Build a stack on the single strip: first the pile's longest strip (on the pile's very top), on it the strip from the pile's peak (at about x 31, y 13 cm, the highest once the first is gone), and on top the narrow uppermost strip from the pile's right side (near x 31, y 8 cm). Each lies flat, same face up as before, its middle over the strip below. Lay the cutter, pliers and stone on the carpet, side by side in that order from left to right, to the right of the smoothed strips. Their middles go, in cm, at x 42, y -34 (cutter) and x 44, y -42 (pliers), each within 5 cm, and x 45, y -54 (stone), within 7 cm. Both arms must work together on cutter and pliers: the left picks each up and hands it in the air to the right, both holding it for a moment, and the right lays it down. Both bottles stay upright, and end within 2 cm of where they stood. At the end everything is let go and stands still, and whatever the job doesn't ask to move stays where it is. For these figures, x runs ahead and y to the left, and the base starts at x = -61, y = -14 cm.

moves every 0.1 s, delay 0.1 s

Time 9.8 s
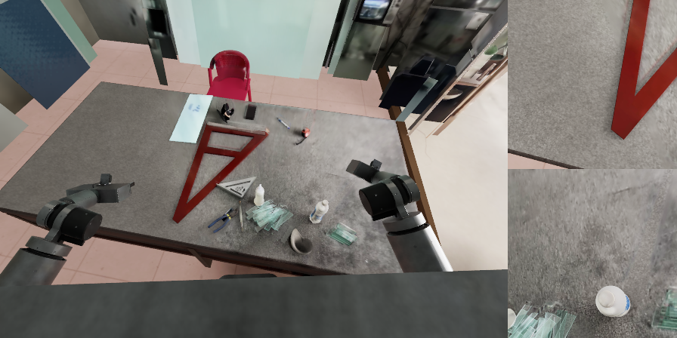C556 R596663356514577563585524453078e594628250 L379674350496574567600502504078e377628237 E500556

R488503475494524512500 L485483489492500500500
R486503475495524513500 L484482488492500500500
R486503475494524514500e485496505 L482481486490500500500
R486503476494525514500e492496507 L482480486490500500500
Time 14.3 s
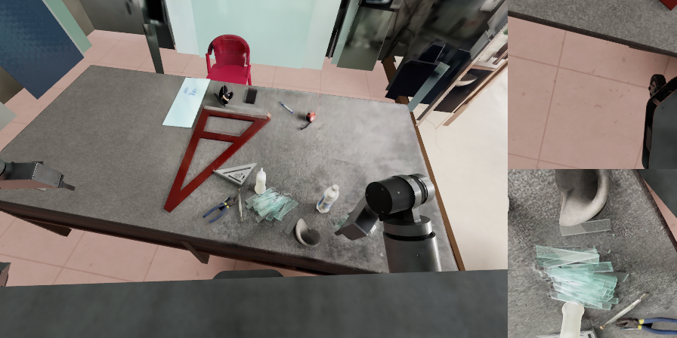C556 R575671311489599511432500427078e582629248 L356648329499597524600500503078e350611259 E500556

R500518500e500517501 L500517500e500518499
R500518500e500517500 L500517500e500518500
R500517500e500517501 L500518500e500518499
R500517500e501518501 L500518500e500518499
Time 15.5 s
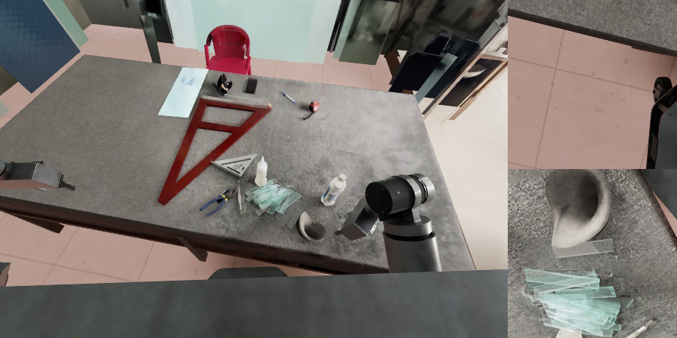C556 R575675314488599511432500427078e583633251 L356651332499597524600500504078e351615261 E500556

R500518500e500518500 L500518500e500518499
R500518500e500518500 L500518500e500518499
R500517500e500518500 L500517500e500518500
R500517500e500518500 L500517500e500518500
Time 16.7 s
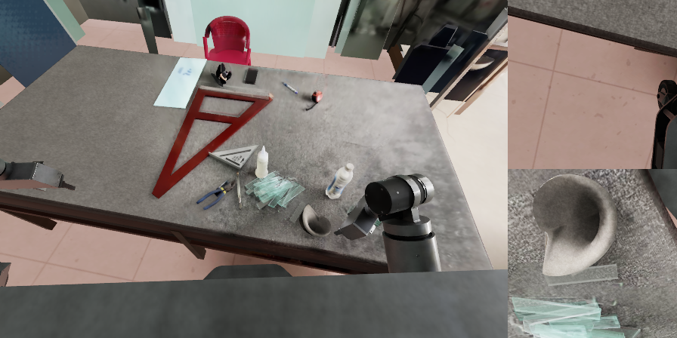C556 R574672313488599511432500427078e582630250 L356648331499597524600500503078e350612261 E500556

R500503500e499505502 L500503500e499504500
R500503500e499506502 L500503500e499505501
R500504500e500505501 L500504500e500505500
R500503500e500504501 L500503500e499503500
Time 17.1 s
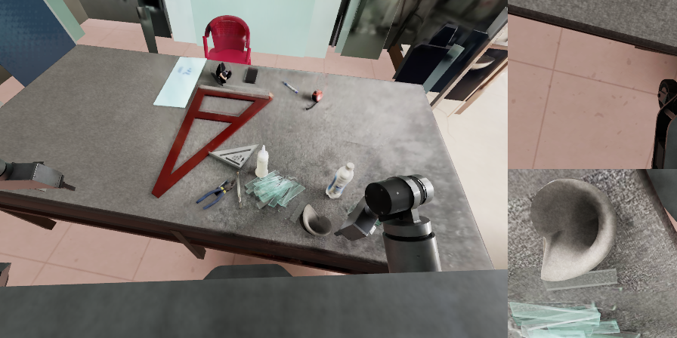C556 R575672313489599510432500427078e582630249 L356648331499597524600500503078e350612261 E500556

R500503500e499504501 L500502500e499504501
R500503500e499505502 L500502500e499504501
R500502500e499506502 L500503500e498505501
R500503500e500505501 L499504500e499504500
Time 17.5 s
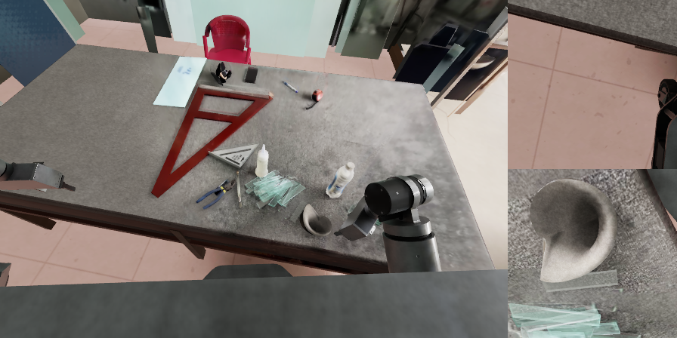C556 R575672313489599510432500427078e582630249 L356649331499597524600500504078e350612261 E500556

R500503500e500504501 L500503500e500503500
R500503500e500504501 L500503501e500504501
R500503500e499505502 L500503501e499504501
R500503500e499506502 L500502500e498505501
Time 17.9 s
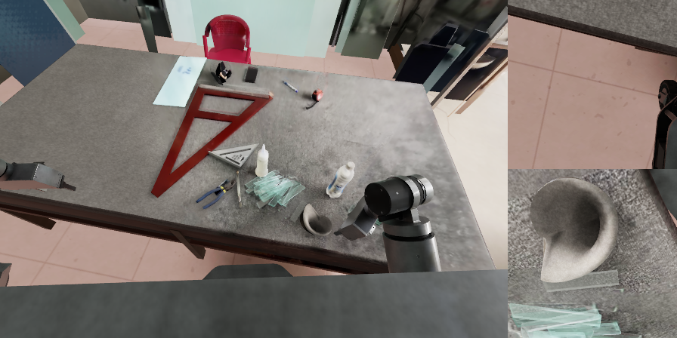C557 R577671309488599511432500427078e585629245 L358648326499597524600500504078e353611256 E500556

R500504500e500505501 L499503500e499504500
R500503500e500503501 L500503500e500504500
R500502500e499504501 L500503500e500504500
Re499504502 Le499503501
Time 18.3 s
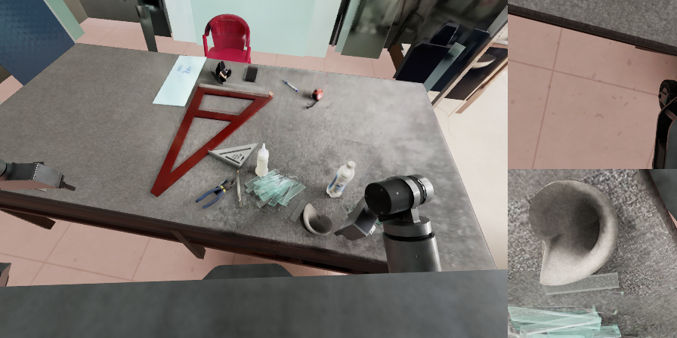C557 R577671309488599511432500427078e585629245 L358647326499597524600500504078e353611256 E500556

Re499504502 Le498502501
Re499504502 Le498502501
Re499504502 Le499503501
Re499504502 Le499503501
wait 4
R499503503500497499492
R497505505499493498492
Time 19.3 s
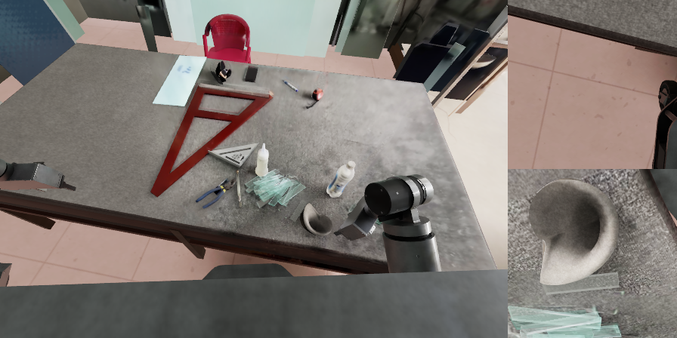C557 R577672309489599510433500426075e585629246 L358648326499597524600500504078e353611256 E500556

R495509510499488497500e519502515
R493513515498483496500e525501520
R492516518497479495500
R490517522498476494500
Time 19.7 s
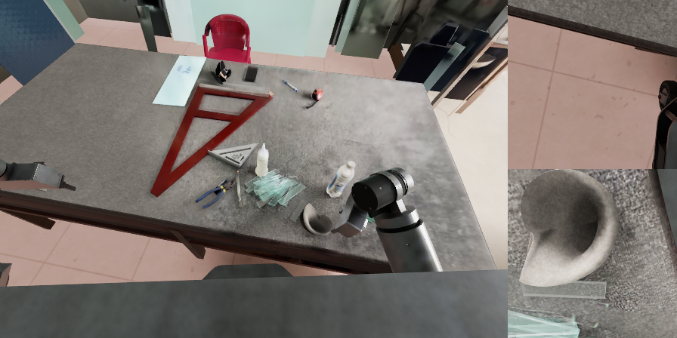C557 R574676314492600505450501413071e591628253 L358648326499597524600500504078e353611256 E500556

R489518522498475494500
R489518522498476494500e515489533
R489519520498479495500e512488531
R489519517498481495500
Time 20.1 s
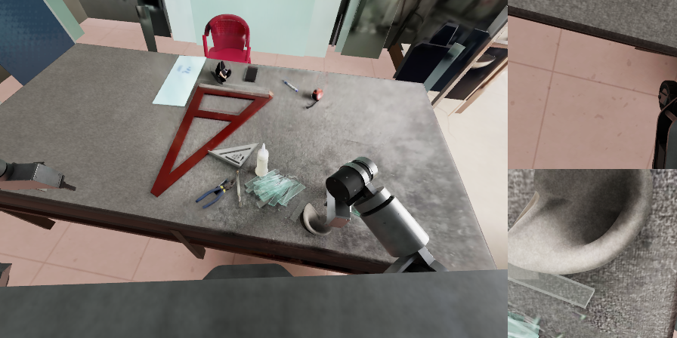C557 R569684323500600501486501401071e594624265 L358648326499597524600500504078e353611256 E500556

R487517513499487497500
R488515508499492498500
R491511504500496499500e501495510
R493508501e506497507
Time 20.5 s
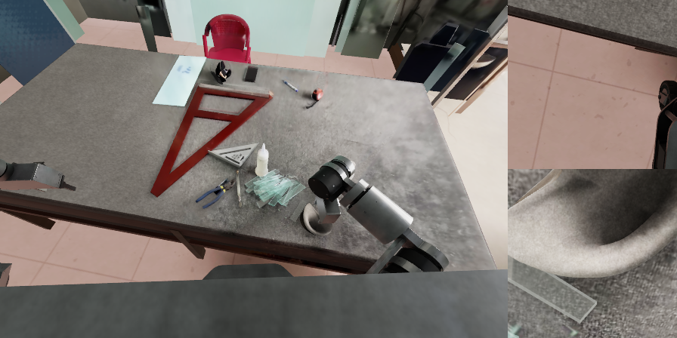C557 R564691327505600500504499400071e592621272 L358648326499597524600500504078e353611256 E500556

R498504500
hold
hold
hold
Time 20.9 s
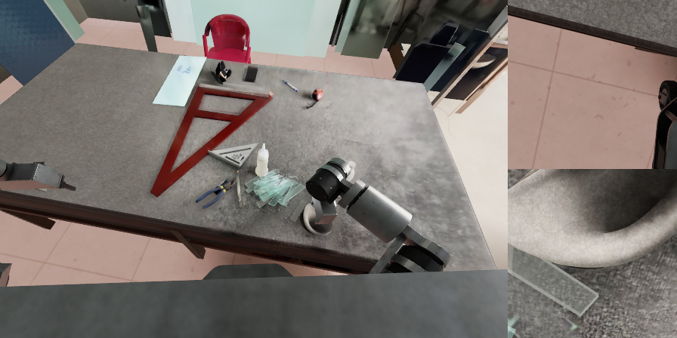C557 R562693327504600500504500400071e593620273 L358648326499597524600500504078e353611256 E500556

hold
R496504500
R491508500
R484514501
R479520501
R482521501e489491510
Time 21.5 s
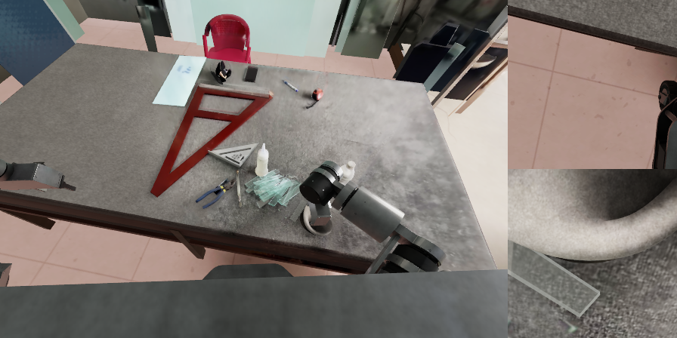C557 R558698327505600500504500400071e590619274 L358648326499597524600500504078e353611256 E500556

R487522501e491491510
R494520501
R499516501
R502510500
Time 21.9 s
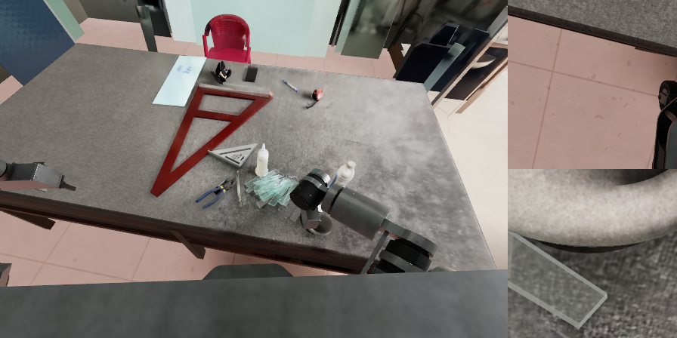C557 R554706328505600500504500400071e586616277 L358648326499597524600500504078e353611256 E500556

R505506500
R508503500500501500500e511500504
R510501499e515502503
R514501497500501500500
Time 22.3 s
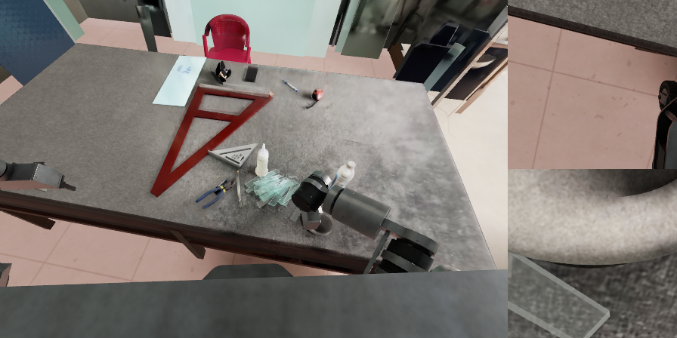C557 R555708328504600501503500400071e588616277 L358648326499597524600500504078e353611256 E500556

R517501496500502500500
R519502494499502499500
R521502493499502499500
R523502491500502500500
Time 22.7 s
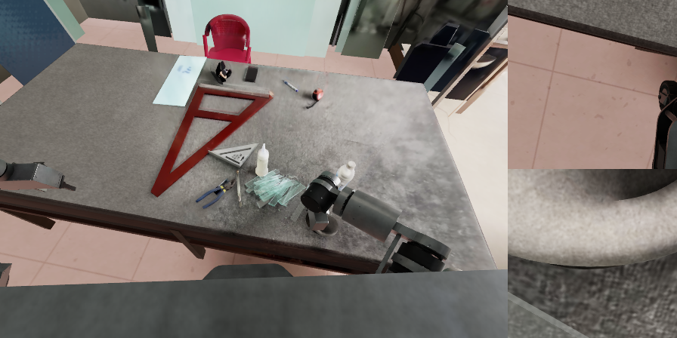C557 R561708327504600501502500400071e595618276 L358648326499597524600500504078e353611256 E500556

R526502489500502500500
R530502487e531508487
R500500500500500500500 B500500500
R500500500
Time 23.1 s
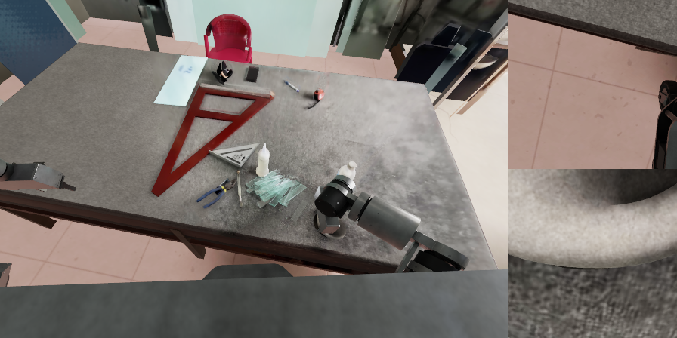C557 R569707325502600502499502400071e604621272 L358648326499597524600500504078e353611256 E500556

R497506498
R496497501
R492503499
R494500501
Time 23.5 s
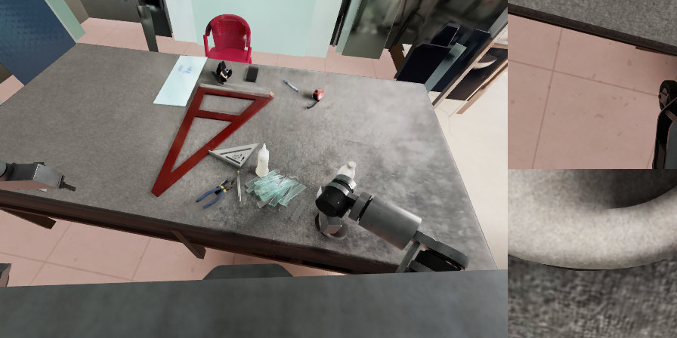C557 R569707324504600501500501400071e604621272 L358648326499597524600500504078e353611256 E500556

hold
hold
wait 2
R498503500499501500500
R496506500499502499500
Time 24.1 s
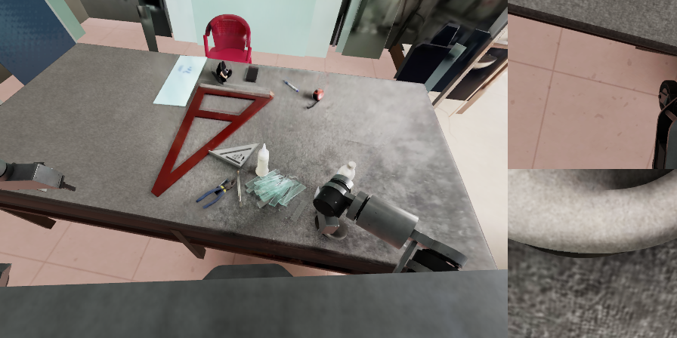C557 R568707324504600500500500400071e602621273 L358648326499597524600500504078e353611256 E500556

R498505500
R501504500
R504503500
R507501499
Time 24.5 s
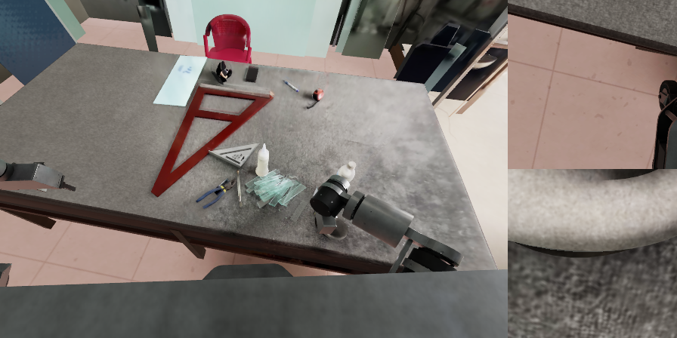C557 R567709324505600499498500400071e601620273 L358648326499597524600500504078e353611256 E500556

R509500497
R510500497500501500500
R512501495
R514500494
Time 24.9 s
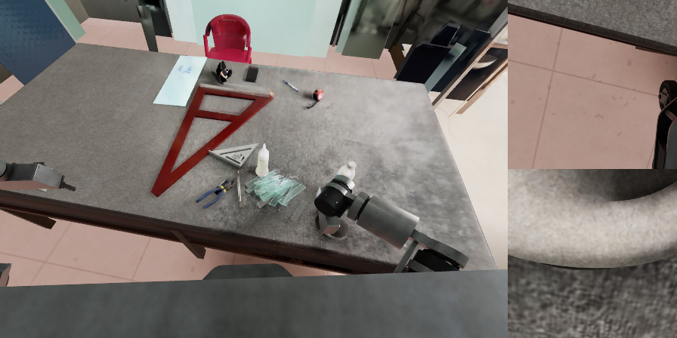C557 R570708324504600500498500400071e604621272 L358648326499597524600500504078e353611256 E500556

R516500493
R517501492
R518501490
R520500488500499500500
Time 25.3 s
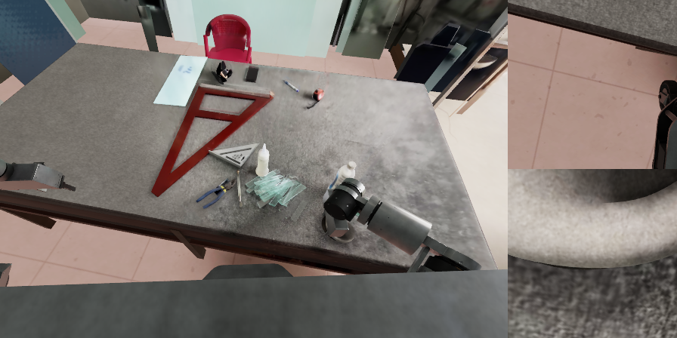C557 R577708321503600500499501400071e610623269 L358648326499597524600500504078e353611256 E500556

R522500486500498500500
R524501485500498500500
R526501484500496499500
R527501482499494499500
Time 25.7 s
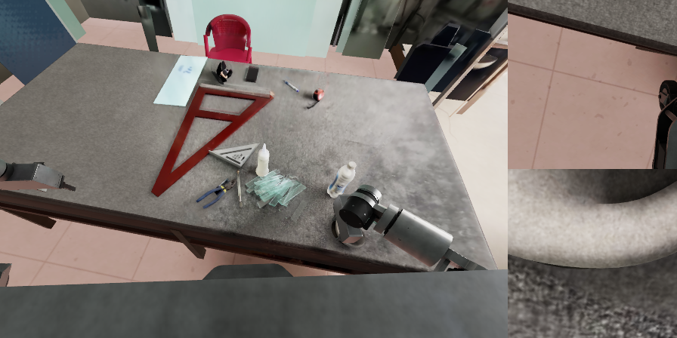C557 R586708316503600501502501400071e619624262 L358648326499597524600500504078e353611256 E500556

R528501481499493500500
R529501481500492500500
R530501481500491499500
R530500482500492499500
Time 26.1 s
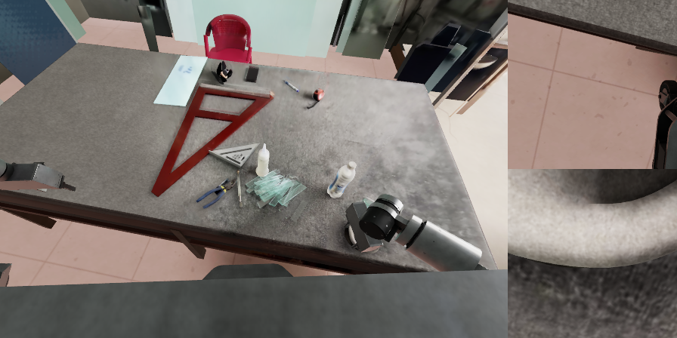C556 R598708309504600501515501401071e630623255 L358648326499597524600500504078e353611256 E500556

R530500483500492500500
R531501484499492500500
R533501485499493499500
R500500500500500500500
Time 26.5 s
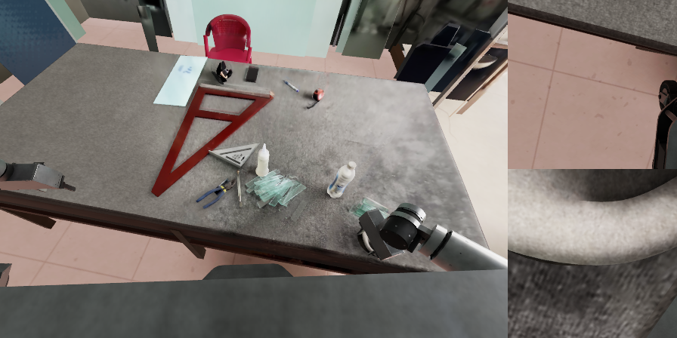C556 R610707303503600502527501404071e640621249 L358648326499597524600500504078e353611256 E500556

R500500500500500500500
R504502496500496500500
R502501499
hold
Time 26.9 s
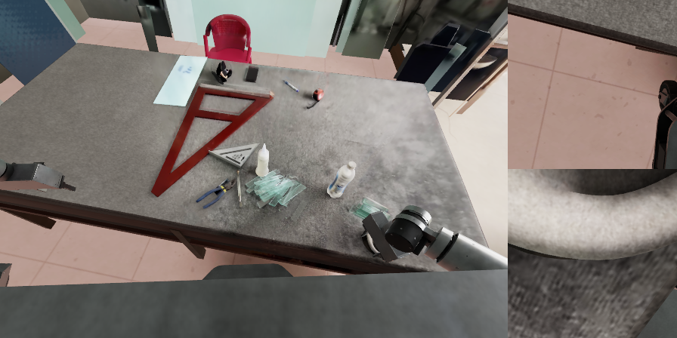C556 R612708302504600501529500404071e642620247 L358648326499597524600500504078e353611256 E500556

hold
hold
R497501500499502500500
R494501501499504500500
R496501505500509500500
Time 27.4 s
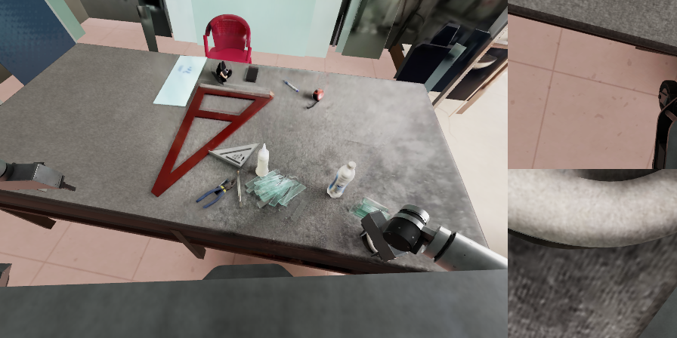C556 R611708302504600501527500404071e640621248 L358648326499597524600500504078e353611256 E500556

R498502510500514500500
R499502512500516500500
R500502512500516500500
R502503508500510500500
